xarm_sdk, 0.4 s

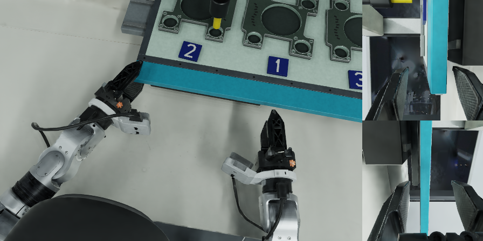R 340 -160 119, 98 19 0, 0 1 100, 45. L 388 96 118, 92 -40 -1, -1 0 -100, 46. Camera 70 -55 682, 39 9 -92, 21 -98 0
right.set_servo_cartesian([340.0, -160.1, 118.7, 90.3, 0.8, 101.2])
right.set_gripper_position(449)
left.set_servo_cartesian([387.7, 96.4, 117.5, -90.6, -0.3, -113.5])
left.set_gripper_position(456)

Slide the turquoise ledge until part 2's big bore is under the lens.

right.set_servo_cartesian([382.2, -159.8, 116.1, 90.9, 0.2, 101.4])
right.set_gripper_position(455)
left.set_servo_cartesian([356.0, 82.6, 114.3, -91.1, -0.6, -115.6])
